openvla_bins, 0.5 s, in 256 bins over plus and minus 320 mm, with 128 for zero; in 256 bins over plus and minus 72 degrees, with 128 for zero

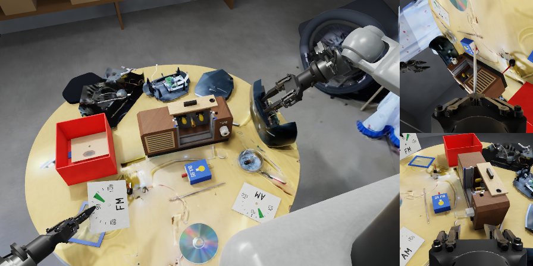R 211 -92 917, -70 45 56, -4 -81 59, 47. L -279 197 750, 56 -44 70, -66 28 70, 3. Camera 891, 0 -62 -79

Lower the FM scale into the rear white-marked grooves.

128 128 128 128 128 128 131 150 94 133 120 125 188 0
